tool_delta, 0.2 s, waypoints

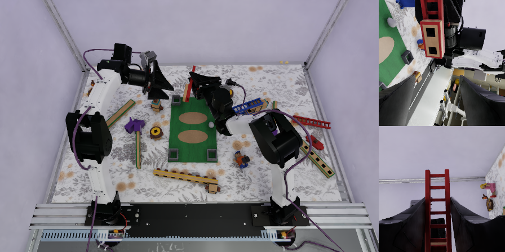R 5 729 659, -35 -9 93, -13 99 4, 31. L -86 700 561, 93 35 8, 35 -92 -15, 63. Camera 944, -1 86 51, 100 1 0

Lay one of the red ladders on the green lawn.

R474476503518481515469 L494507503497497498501
